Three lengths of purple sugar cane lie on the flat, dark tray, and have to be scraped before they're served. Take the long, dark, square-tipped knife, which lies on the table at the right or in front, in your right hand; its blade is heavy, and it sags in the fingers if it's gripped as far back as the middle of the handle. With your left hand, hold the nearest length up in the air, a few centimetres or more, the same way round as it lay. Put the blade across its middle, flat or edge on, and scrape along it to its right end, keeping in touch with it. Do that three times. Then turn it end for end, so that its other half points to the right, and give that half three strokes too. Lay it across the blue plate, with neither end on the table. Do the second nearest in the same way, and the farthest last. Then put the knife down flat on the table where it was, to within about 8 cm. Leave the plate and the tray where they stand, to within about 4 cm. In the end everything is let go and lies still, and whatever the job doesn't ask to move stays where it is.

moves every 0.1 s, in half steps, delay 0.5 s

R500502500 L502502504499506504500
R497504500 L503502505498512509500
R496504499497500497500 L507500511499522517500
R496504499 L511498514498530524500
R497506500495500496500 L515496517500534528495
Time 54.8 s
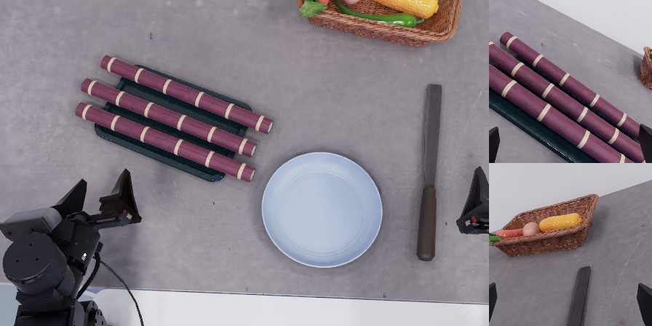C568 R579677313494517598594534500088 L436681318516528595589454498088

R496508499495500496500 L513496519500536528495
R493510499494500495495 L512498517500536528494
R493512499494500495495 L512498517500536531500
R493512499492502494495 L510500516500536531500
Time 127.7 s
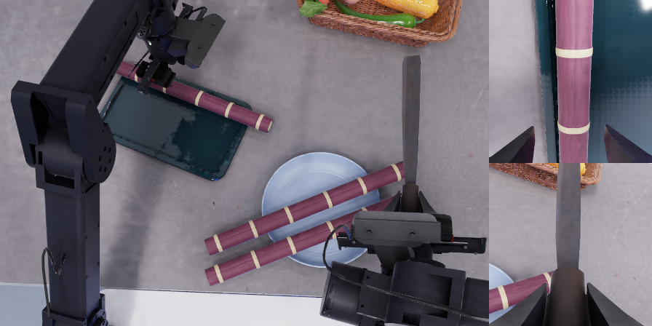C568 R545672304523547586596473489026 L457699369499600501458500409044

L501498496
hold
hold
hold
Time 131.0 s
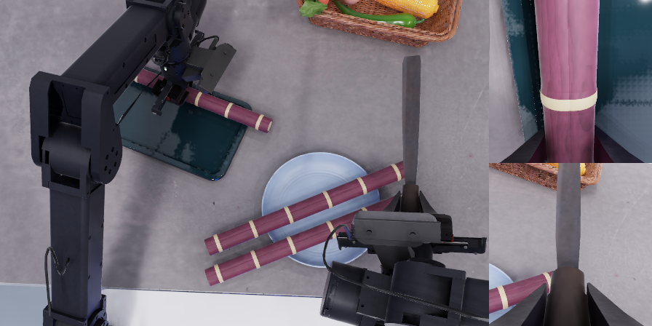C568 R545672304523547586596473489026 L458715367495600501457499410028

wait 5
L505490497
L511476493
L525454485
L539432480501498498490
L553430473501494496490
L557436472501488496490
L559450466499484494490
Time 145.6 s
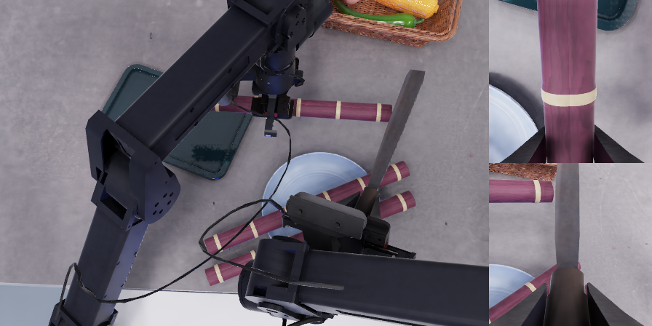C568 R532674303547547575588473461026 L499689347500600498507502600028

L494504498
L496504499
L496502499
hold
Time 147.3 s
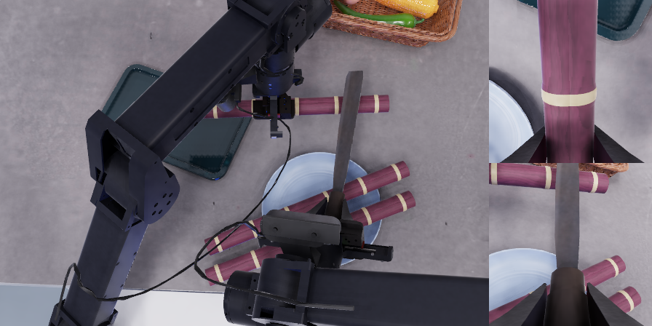C568 R518678303523550584596474489026 L498689347499600498502502600028

R518512494495506506490 L506496499
R535510495495516506490 L504496501
R551512495495526506490
R558512496495532506490
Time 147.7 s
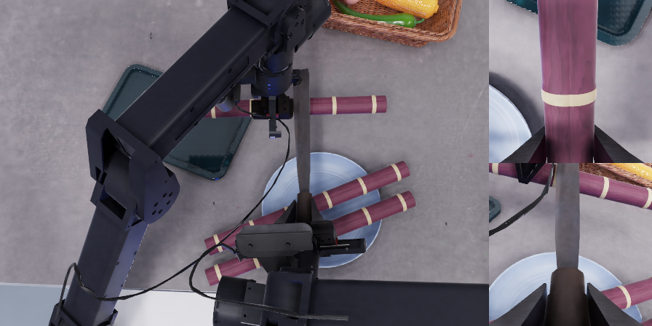C568 R510683305514544589596472499026 L497689347498600498501502600028

R559510494495538506490
R559510494498540506490
R559510494498540506490
R559508494499538504490
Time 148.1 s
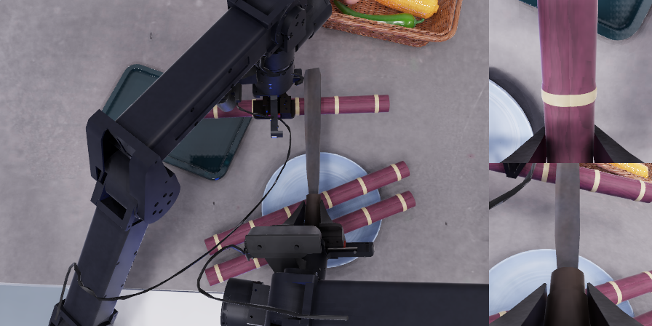C568 R516683304520545587596473492026 L499689347500600498502502600028

R536480494497524503490
R515452494497512503490
R474458500500486503490
R448480501501468498490
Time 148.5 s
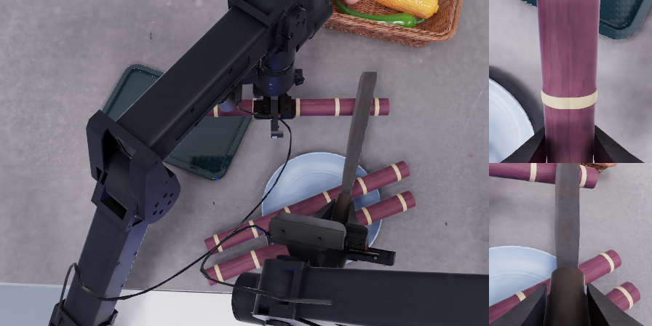C568 R527683304539545580592474470026 L498689347499600498502502600028

R423496502501458498490
R418496505503454500490
R417498507506454499490
R417500507507454501490
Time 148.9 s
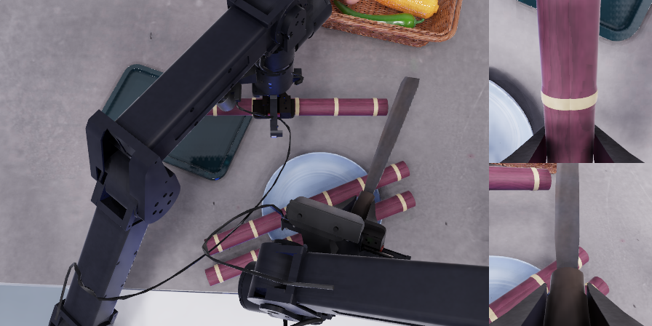C568 R530677304544548576590476463026 L498689347499600498501502600028

R435528507507470501490
R452548508509488502490
R479540504506496502490
R495524496498498506490 L504498498
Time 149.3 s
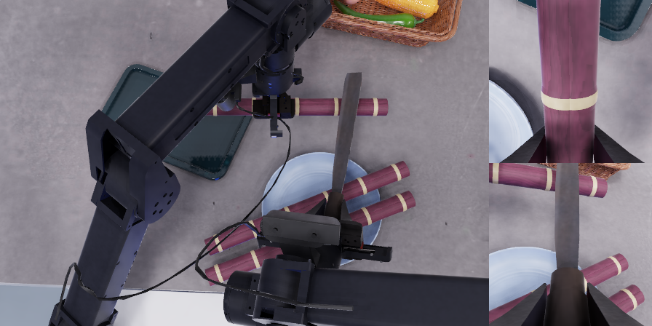C568 R517678303523550584596475489026 L498689347499600498501502600028

R518512494494506508490 L504498498
R535510495495514506490
R552512496495526506490
R558510496498534506490 L496498499
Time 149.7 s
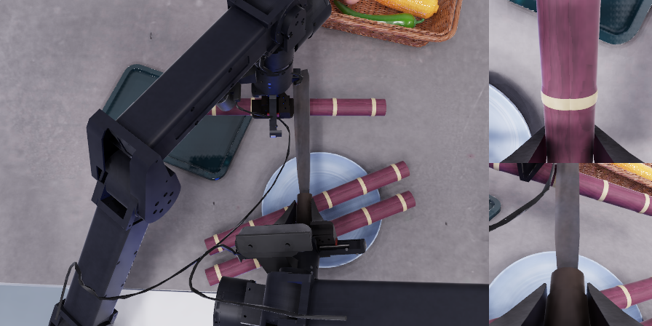C568 R510683305514544589596472499026 L497689348498600498501502600028

R558510496498538506490 L496498499
R558508496498538506490
R558508496498538506490
R558508493499538504490
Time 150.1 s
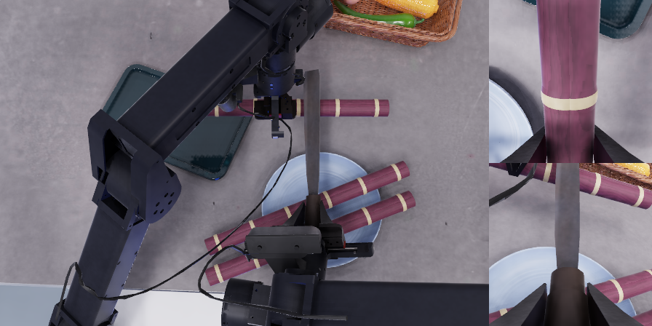C568 R517684304520545587596473492026 L499689347500600498502502600028

R536478494499526504490
R517446495499512502490
R474452500502486501490
R448476501501468498490
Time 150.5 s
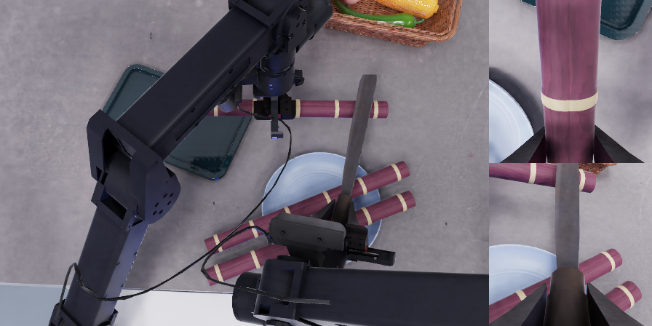C568 R527684304539546580592474471026 L498689347499600498502502600028

R425494503501456498490
R418496505504454501490
R417498507506454499490
R417502507506454499490
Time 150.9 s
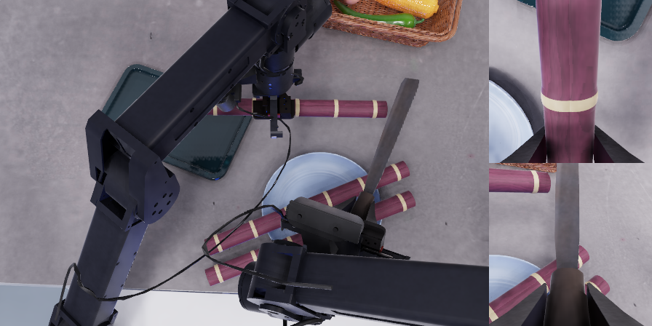C568 R530677303545548576589476463026 L498689347499600498501502600028

R434526508507470501490
R452548508509488502490
R473544504506496502490
R490528497498498506490 L504498498
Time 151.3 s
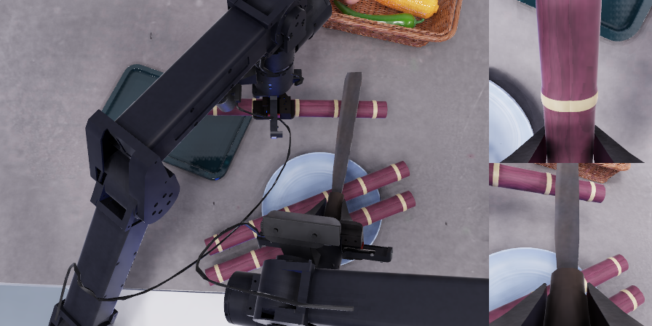C568 R517678303523550584596474489026 L498689347499600498501502600028

R499516494494498508490 L506498499
R521514494494506508490 L506498499
R536514494495516506490 L503500500
R551514495493526505490
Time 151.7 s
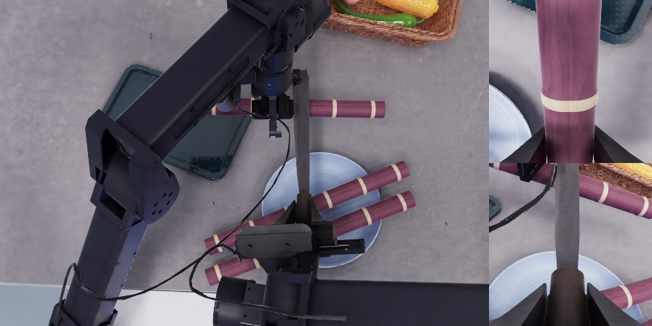C568 R510684305514544589596471499026 L497689347498600499501501600028

R558512496496534505490 L496502502
R558510496496538507490 L494502501
R559510494498538506490 L496502502
R558510496498538506490
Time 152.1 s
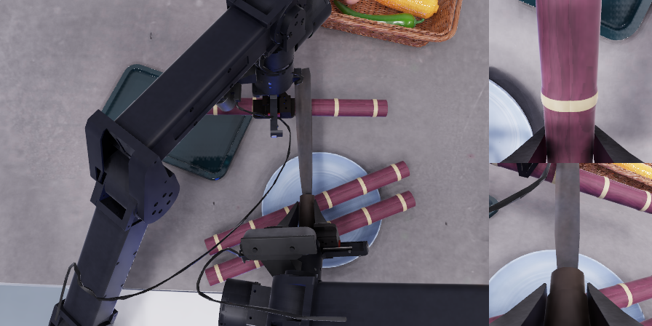C568 R514684304516545588596473496026 L499689347500600498502502600028

R553508495499536504490
R536508494499526504490
R517472495499512502490
R503438500
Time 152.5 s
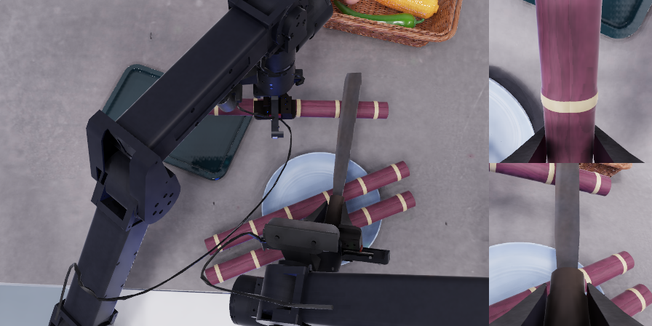C568 R525685304534546582593474476026 L499689347499600498502502600028

R502450501
R506480499
hold
hold
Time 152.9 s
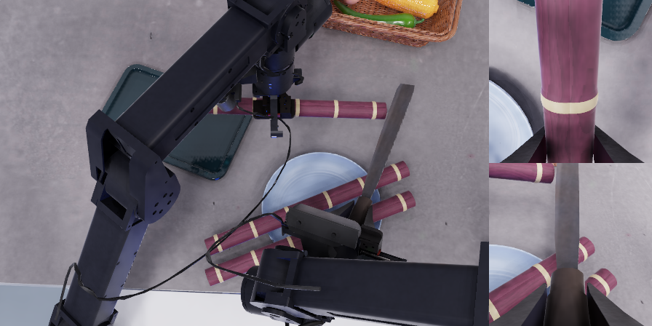C568 R531684303547547575589475461026 L498689347499600498501502600028

hold
R512506504502498501490 L502502494501496498490
R524508509503496503490 L505506491501494498490
R539510522504490508490 L510508485503488497490
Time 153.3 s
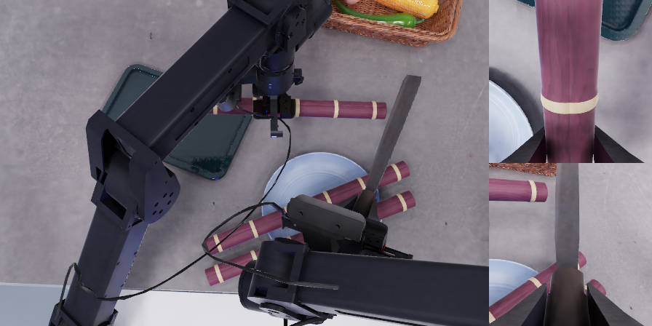C568 R531677304546547575589475461026 L498689347499600498501502600028

R549512532505486509490 L515508481504484493490
R551512536507484511490 L518510478504482493490
R548512536508482509490 L519510480502480491490
R546510538510482510490 L522510474502478491490
R547506541511482512490 L525510466503478490490
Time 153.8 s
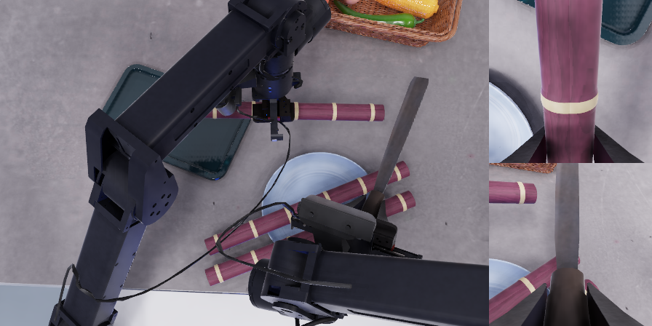C568 R537679304545548575590477462026 L498691345499600498498502600028

R547504534510482513490 L532512454503478490490
R545506527506482518490 L537512448503478490490
R538504520503480518490 L540514445503476490490
R530502520505480519490 L538514444503476490490
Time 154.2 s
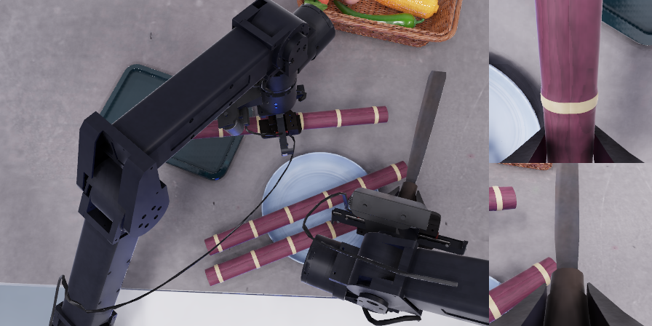C568 R551684309535551578594482470026 L500694341502600499486501599028

R520500519506480518490 L531524456502480491490
R515500520506480518490 L524536471501484493490
R504500521506482518490 L513544487501490493490
R498502522508484519490 L508544496502496494490
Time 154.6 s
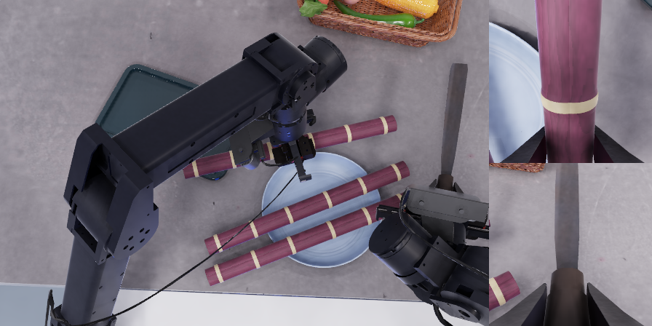C568 R565687312526552581596488477026 L506698330505600501473500596028

R487510523508486519490 L508530499
R481516523507488516490 L509518502
R474528525507488516490 L504510501498500499514
R473528527509490515490 L501506498498500499510
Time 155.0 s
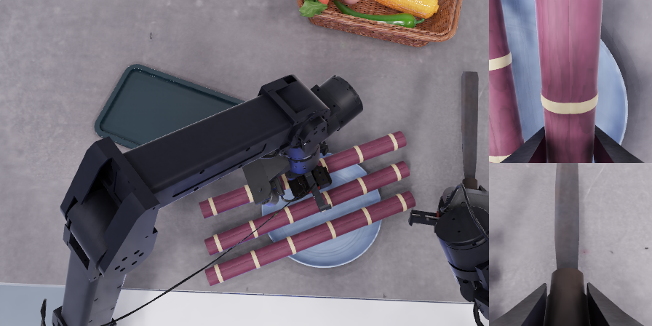C568 R574693312519557580598491483026 L509705323508600503465500594028

R472508528511492514490 L501506496498500499508
R470504527513490516490 L501502496
R472512521511490514490 L501500496
R472514518510490513490 L501500496
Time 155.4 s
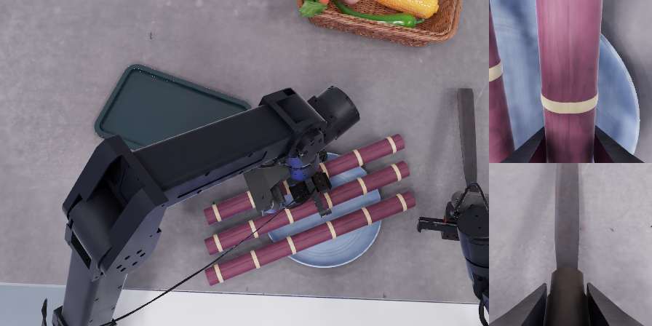C568 R576703311516564576599492485026 L510709323509599504464500593029

R471506520510490513490
R471496520511490514490
R471492520511490514490
R471496520511490514490
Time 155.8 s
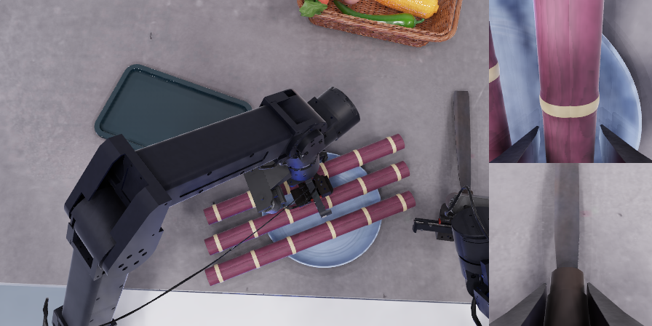C568 R576709312516564575599493485026 L510710323509599504464500593037

R471498520511490514490
R472498518511490514490
R472494518510490513490
R473496514508488512490
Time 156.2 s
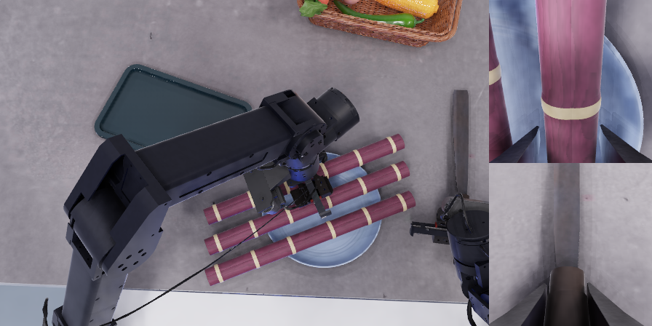C568 R576713312516564575599493485026 L510710323510599504464500593037

R474500510505488512490
R474500507504488511523
R475500505504488511523
R473500504504488511519
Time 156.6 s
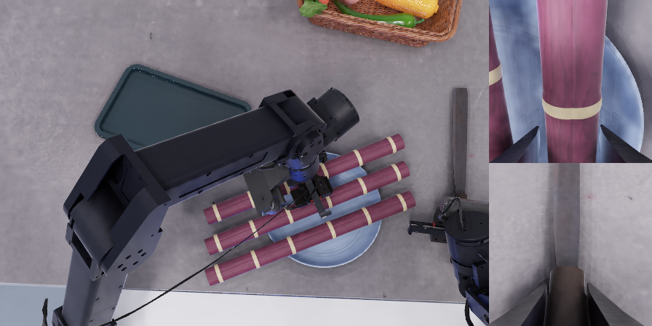C568 R576714314516562577599494484026 L510710323510599503464500593037

R474496507505488512500
R475494508505488512500
R475494508507488511500
R482496506506492508500
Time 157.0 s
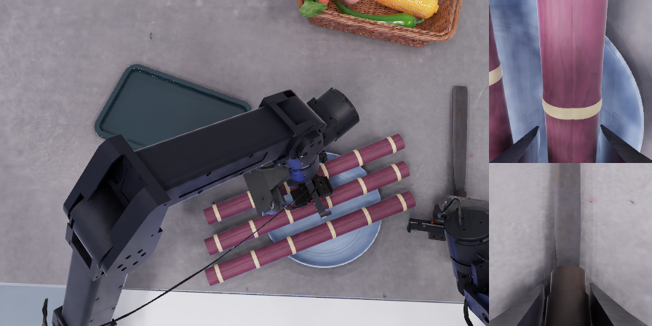C568 R576715314516562577599494484045 L510710323510599503464500593037

R487498503503494505500
R494500501
hold
hold
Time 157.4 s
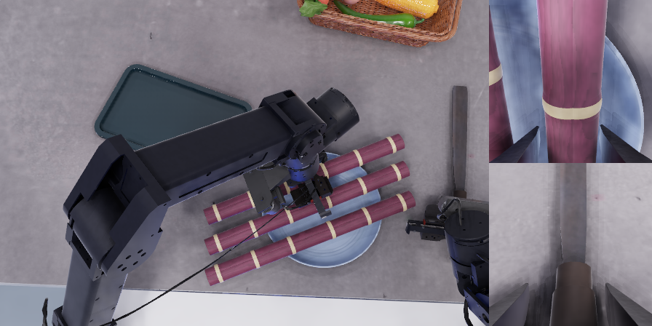C568 R574714315512562578599497487048 L510710323510599503464500593037

hold
R497494500500500500505 L500488500
R497488500500500500505 L501476498
R497470500500500500508 L498452496499500502508
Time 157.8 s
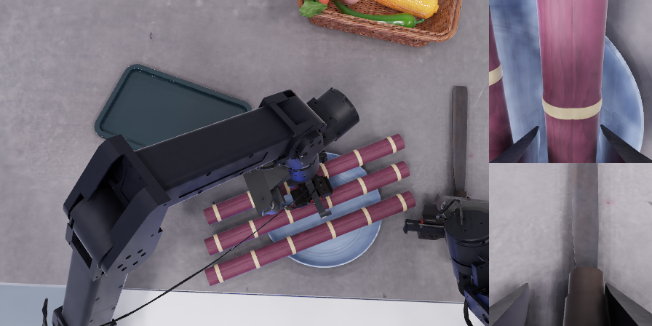C568 R573714315510562578599499488048 L510710323510599503464500593037

R500454500498500499506 L495436493499500502508
R504442495496502499510 L487426487499500502521
R505436491493502496507 L484424482499500502517
R505448491493502496509 L485440483497500503517
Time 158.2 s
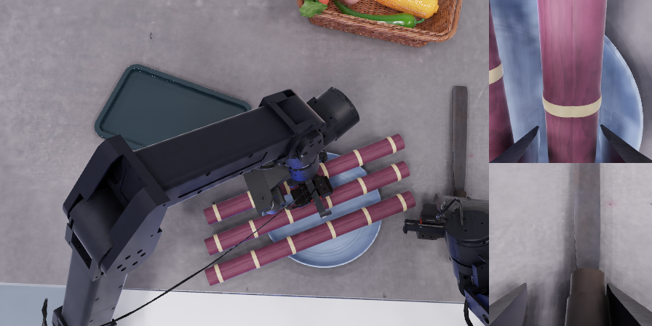C568 R572713315509561579599500489052 L510708323510599504464500593037

R508462491494502498506 L487456487497500503510
R508484494 L491482492497500503505
R505494497 L494494495
hold
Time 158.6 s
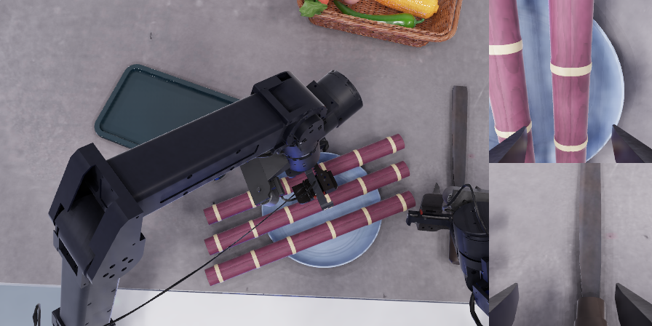C568 R571700316508559580599501490064 L509694322511599504464500593061

hold
R502496501
R502496501
hold
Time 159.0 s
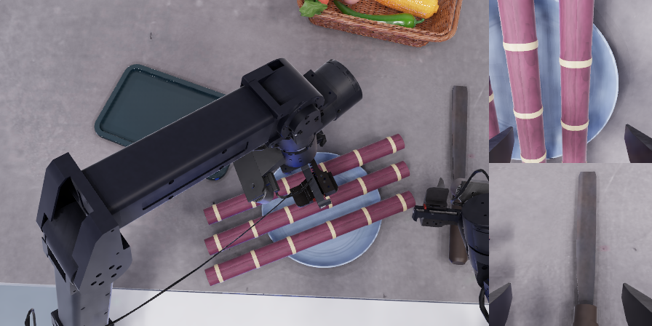C568 R572696315508561579599500490069 L508689321510599504464500593070

hold
hold
hold
hold
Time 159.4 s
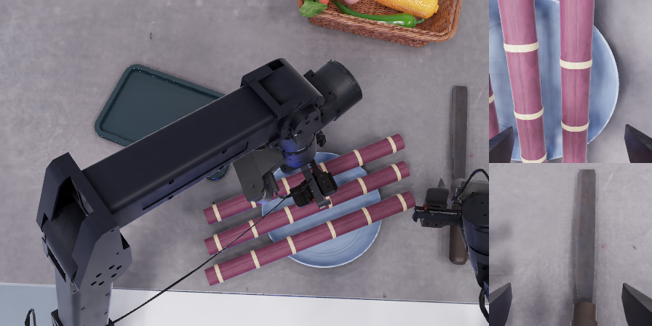C568 R572695315508561579599500490069 L508689321510599503464500593070

hold
hold
hold
hold
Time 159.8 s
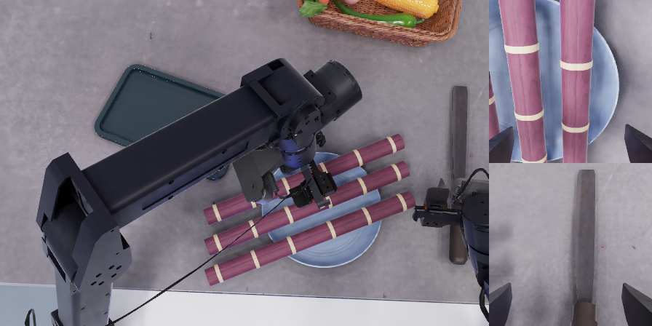C568 R572695315508562578599500489069 L508689321510599503464500593070

hold
hold
hold
hold
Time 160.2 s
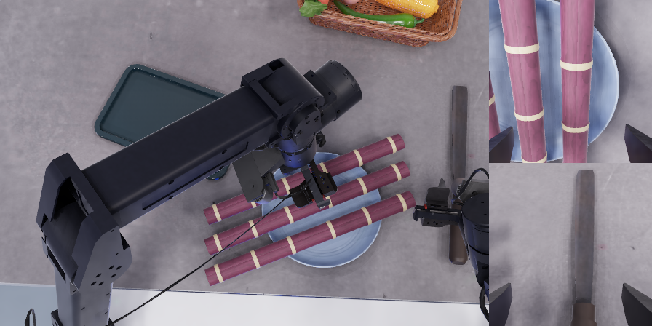C568 R572695315509561578599500489069 L508689320510599503464500593070

done
